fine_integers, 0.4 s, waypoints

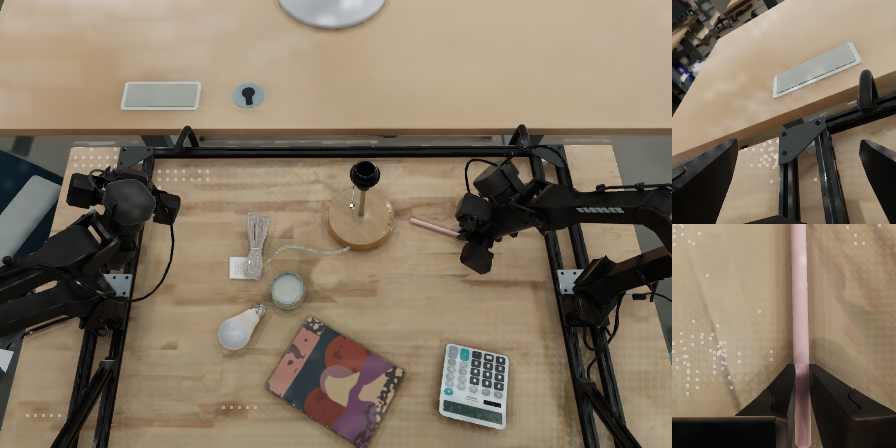R 167 -250 12, 16 45 -88, 94 -35 -1, 7. L 231 412 149, 92 18 -35, 0 -88 -47, 67. Camera -297 20 1031, 43 0 -90, -1 -100 0
16711,-24987,1179,-23019,-15904,-5769,697,23080,41170,14907,-22590,3803,-14904,6719

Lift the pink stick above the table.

16488,-24553,5518,-23006,-15922,-5778,0,16880,31223,18048,-24431,9507,-13736,5333
